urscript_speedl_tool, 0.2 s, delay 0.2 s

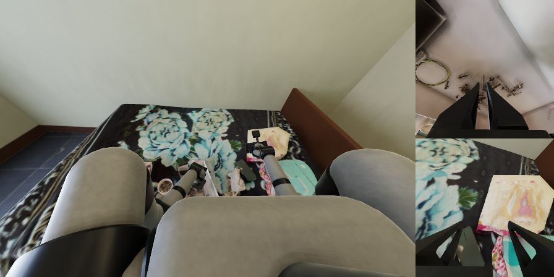R 335 623 522, 13 67 73, 98 -21 1, 89. L -50 799 300, 5 100 -1, 90 -5 -44, 15. Base. Camera 824, 1 73 68, 100 -2 0

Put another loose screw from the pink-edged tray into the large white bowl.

speedl(in_tool([0.000, 0.000, 0.000, 0.00, 0.00, 0.00]), a=5) # right
rq_move(2) # right
speedl(in_tool([0.006, -0.002, 0.021, 0.00, 0.00, 0.00]), a=5) # left
rq_move(214) # left
set_base([0.000, 0.000, 0.00])
